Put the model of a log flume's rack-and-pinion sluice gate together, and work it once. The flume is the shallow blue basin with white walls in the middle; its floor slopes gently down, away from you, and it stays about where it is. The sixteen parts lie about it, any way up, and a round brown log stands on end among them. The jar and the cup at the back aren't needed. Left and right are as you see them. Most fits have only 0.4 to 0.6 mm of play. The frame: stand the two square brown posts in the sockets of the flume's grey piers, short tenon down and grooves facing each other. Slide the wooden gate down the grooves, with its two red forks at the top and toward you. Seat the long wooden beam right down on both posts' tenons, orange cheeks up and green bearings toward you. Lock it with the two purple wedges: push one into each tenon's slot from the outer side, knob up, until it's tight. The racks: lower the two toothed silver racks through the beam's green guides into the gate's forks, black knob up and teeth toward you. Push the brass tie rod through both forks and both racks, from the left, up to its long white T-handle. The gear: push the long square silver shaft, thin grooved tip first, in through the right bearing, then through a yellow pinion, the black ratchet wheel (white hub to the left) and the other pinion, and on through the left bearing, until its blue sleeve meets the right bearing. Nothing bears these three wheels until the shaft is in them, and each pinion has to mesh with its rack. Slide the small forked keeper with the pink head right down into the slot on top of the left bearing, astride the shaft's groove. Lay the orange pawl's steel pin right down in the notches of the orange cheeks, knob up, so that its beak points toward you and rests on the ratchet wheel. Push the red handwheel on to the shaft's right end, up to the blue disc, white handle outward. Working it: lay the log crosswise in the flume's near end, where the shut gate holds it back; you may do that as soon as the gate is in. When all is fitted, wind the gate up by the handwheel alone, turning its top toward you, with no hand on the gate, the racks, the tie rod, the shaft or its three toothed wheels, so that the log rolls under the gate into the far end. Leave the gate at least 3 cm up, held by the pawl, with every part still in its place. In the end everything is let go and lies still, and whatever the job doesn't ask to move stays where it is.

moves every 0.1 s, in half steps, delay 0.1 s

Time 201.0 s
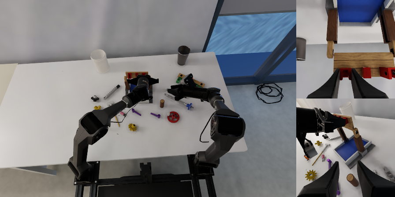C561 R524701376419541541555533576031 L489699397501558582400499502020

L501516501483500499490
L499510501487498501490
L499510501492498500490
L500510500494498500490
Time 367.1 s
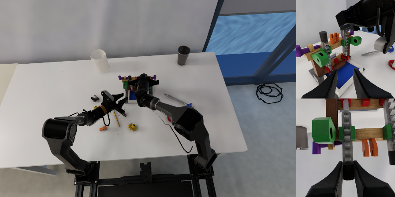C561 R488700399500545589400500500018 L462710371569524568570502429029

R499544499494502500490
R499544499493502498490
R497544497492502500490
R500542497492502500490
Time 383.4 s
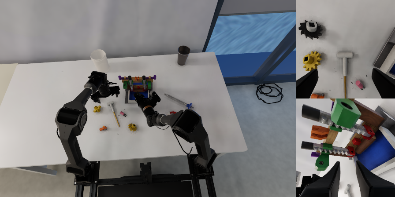C561 R479721380461535585547587486027 L434725376496600505592501538098

L496520514492500494500
L500512508496500496500
L503506503
hold
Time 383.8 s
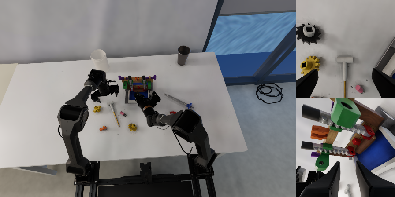C561 R479721380461535585547587486027 L433727379498600502592501539098

hold
hold
hold
hold
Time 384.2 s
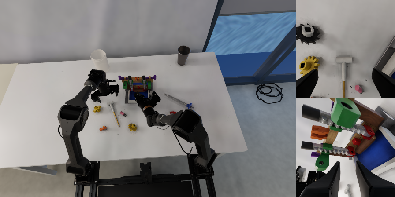C561 R479721380461535585547587486027 L433728379499600502592500539098

L499500499497500500460
L500500500499500499460
L500500500500500500473
L500500500500500500493
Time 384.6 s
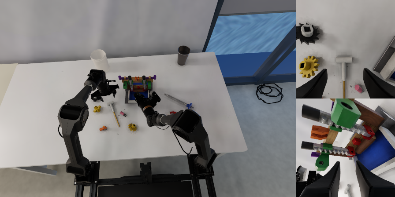C561 R479721380461535585547587486027 L433728379500600501592500539062

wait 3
L500480500504500499500
L500460500509500498500
L500494503503500497500
L500536503495500497500
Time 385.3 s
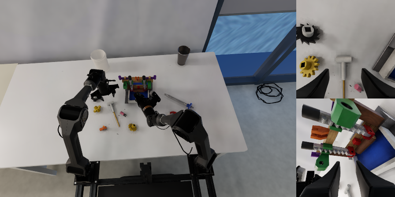C561 R479721380461535585547587486027 L433726379500600502592499539058

L501552501492500500500
L500550500490500501500
L500528503
L502512506
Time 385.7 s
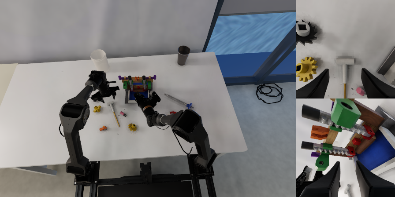C561 R479721380461535585547587486027 L433733378500600496592502539058

L502502506
L502498506
L502498506
L502498506
L502498506
L502498506
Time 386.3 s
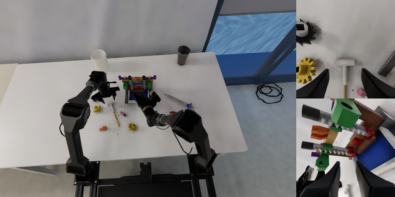C561 R479721380461535585547587486027 L433734378500600496592501539058

L501498504
hold
hold
hold
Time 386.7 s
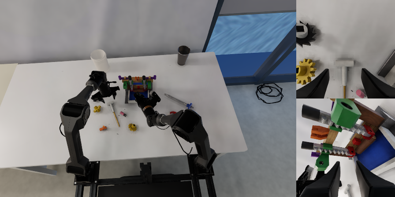C561 R479721380461535585547587486027 L433733379500600497592501539058

L505472493506500500500
L508442488514500501500
L529426445522500515516
L551422404527500530516
L557436369536502538534
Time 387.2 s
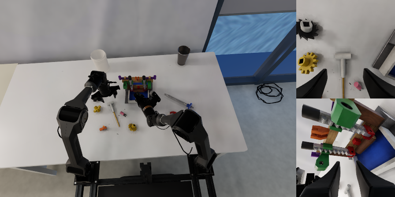C561 R479721380461535585547587486027 L436725374497600505592501539069

L551448356543504539526
L532458362555510529513
L522464371563516516500
L511474407553516506500
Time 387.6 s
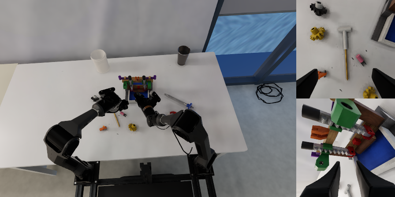C561 R479721380461535585547587486027 L446716350479593529594511534098

L503482441541512498500
L497490473524506497500
L496494490513502499500
L495498497
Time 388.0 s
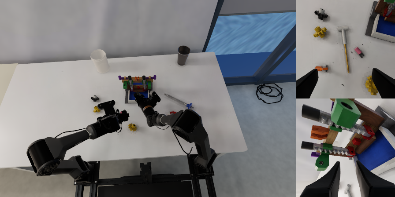C561 R479721380461535585547587486027 L447714340482585550596504529098

L494498500
L492498500
L492500500
L493500498
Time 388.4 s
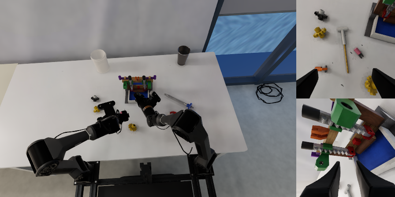C561 R479721380461535585547587486027 L447713340482584550596504529098

L494500500
hold
hold
hold
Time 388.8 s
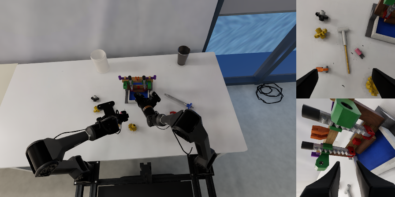C561 R479721380461535585547587486027 L447713340481584551596504529098

L495504512495500497500
L491510526489498497500
L489512536485498495500
L493514541483498493500
L495516542482500492500
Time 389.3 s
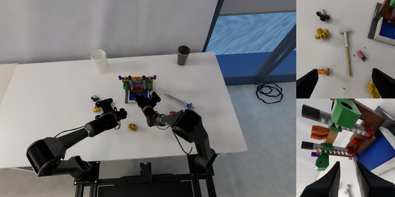C561 R479721380461535585547587486027 L444714343482587547595504531098

L495516542482500492500
L495516542482500492500
L493516544482498492500
L493516546482498492500
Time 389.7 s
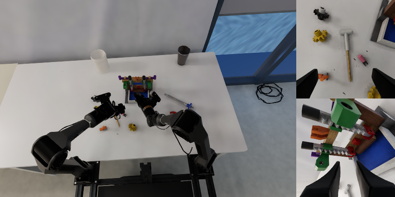C561 R479721380461535585547587486027 L442716350484591538595503532098

L493516549481498490500
L492518548481498490500
L489518547479498492500
L487518546479498492500
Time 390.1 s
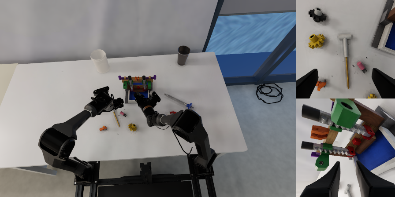C561 R479721380461535585547587486027 L440719358488595530594501533098

L486518545476496492500
L488518543478496490500
L488518543478496490500
L488518543478498490500
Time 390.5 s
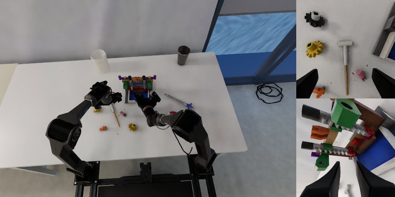C561 R479721380461535585547587486027 L437721366492598519593501536098

L488518543478498490500
L488518540478498490500
L488518540478498490500
L489518536479498492500
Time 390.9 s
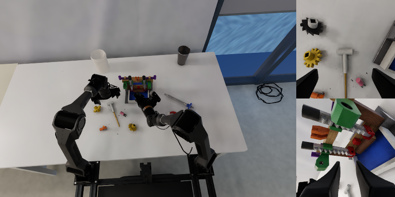C561 R479721380461535585547587486027 L434724375496600508592501538098

L491518532482498492500
L496534520486500494500
L501548510490500495500
L504558504493500495500
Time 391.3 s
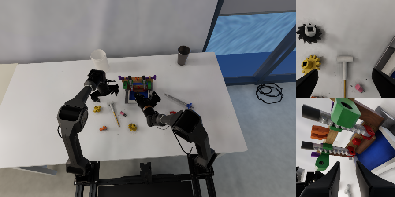C561 R479721380461535585547587486027 L432728378498600501592501539098

L505562503
L505568503
L504570502
L504562502
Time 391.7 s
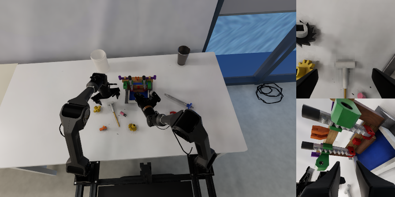C561 R479721380461535585547587486027 L432738378498600500592502539098

L504554502
L504534502
L504522502
L504512502
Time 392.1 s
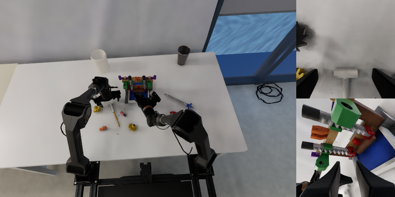C561 R479721380461535585547587486027 L432743378499600500592501539098

L506510500
L504510499
L504510499
L503508500499502499460
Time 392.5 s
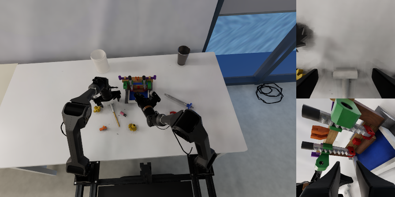C561 R479721380461535585547587486027 L433744378499600500592501539098

L501506501499502499460
L500502500500500500460
L499500501500500500460
L500498503500500500460
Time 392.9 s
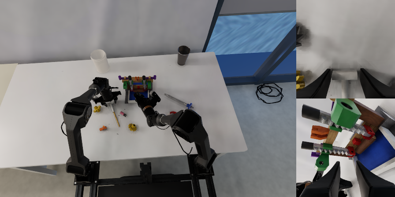C561 R479721380461535585547587486027 L433745378500600499592501538041

L499498501500500500460
L500498503500500500460
L500498503500500500460
L499474501
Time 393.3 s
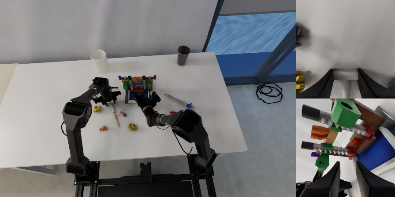C561 R479721380461535585547587486027 L433745378500600499592501539041

L500450500
L499436499
L499430496
L500448497
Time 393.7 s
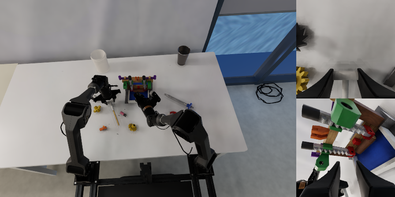C561 R479721380461535585547587486027 L433740379500600499592501539041

L500468497
L500480497
L499484499
L499486499
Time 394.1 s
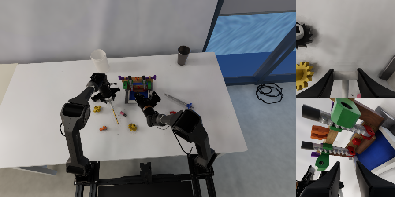C561 R479721380461535585547587486027 L433736379500600499592501539041

L499488499
L500492500
L500496500
hold
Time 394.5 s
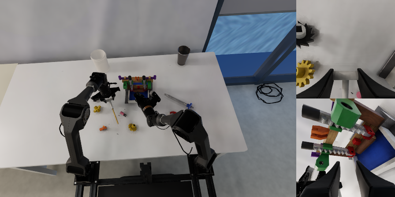C561 R479721380461535585547587486027 L433734379500600499592500539041

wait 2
L500514500
L500528500
L500526500
L499534499
L500540497
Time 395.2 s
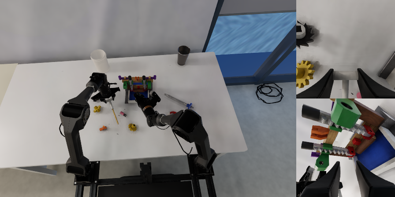C561 R479721380461535585547587486027 L433735379500600500592500539041

L500542497
L500542497
L500540497499498501490
L500538497
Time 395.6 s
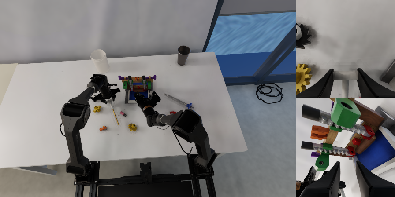C561 R479721380461535585547587486027 L433739379500600500592500539041

L500534494
L502534496
L502534496
L502530496
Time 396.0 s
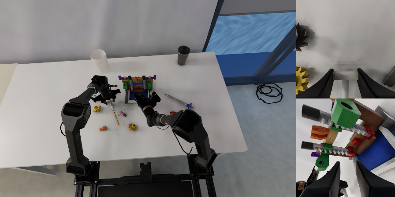C561 R479721380461535585547587486027 L433741379500600500592500539041

L502526493
L502522493
L502520493
L502520493
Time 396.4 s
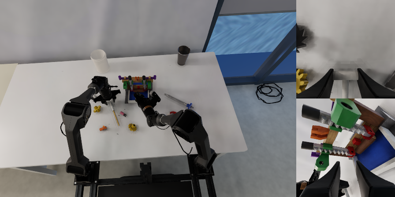C561 R479721380461535585547587486027 L433742379500600500592500539041

L503518495
L502516496
L500510497
L501506499
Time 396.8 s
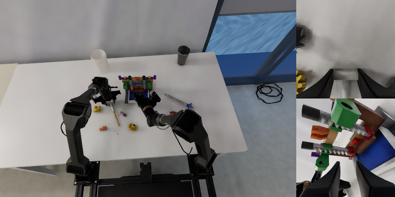C561 R479721380461535585547587486027 L433744378500600499592500540041

hold
hold
hold
L500500500500500500514
L499500499500500500510
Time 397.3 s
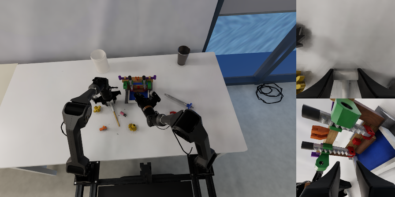C561 R479721380461535585547587486027 L433744378500600499592500540042

L499500499500500500508
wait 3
L499480501
L499462501
L500452500
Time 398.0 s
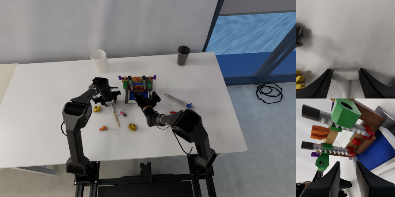C561 R479721380461535585547587486027 L433744378500600499592501540051

L501442504
L501454504
L500470503
L499482501
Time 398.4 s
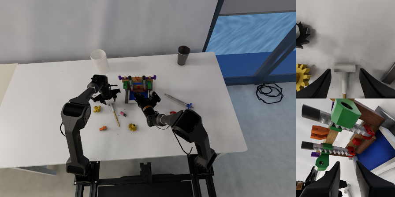C561 R479721380461535585547587486027 L433739378500600499592500539051

L500484503
L500484503
L500484503
L500486503
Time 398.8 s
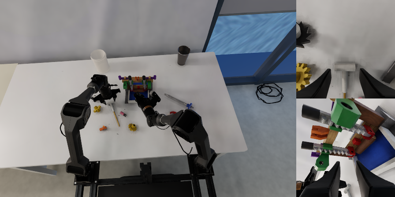C561 R479721380461535585547587486027 L433738378500600499592500539051

L499492501
L500496500
hold
hold
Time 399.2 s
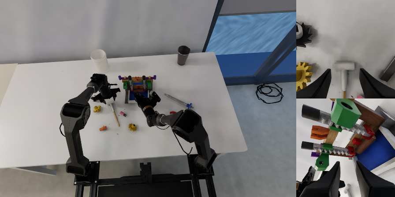C561 R479721380461535585547587486027 L433737379500600500592500539051

hold
L503484492500500500484
L507466483500500500484
L518464457500500500484
L528470432500500500491
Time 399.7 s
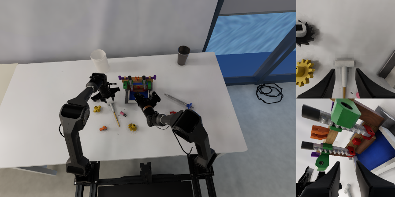C561 R479721380461535585547587486027 L433733378500600501592500540034

L525500441
L515522465
L506526489
L501518499
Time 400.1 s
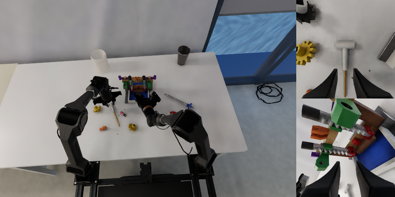C561 R479721380461535585547587486027 L437731369500600499592501539028

L500512500
L500510500
L501510499
L501510499
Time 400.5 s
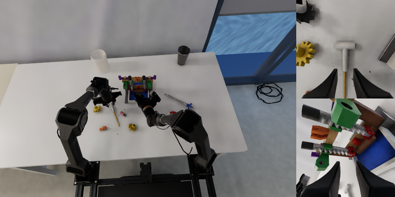C561 R479721380461535585547587486027 L437732369500600500592500539028

L501508499
L500506500
L500504500
L501504499
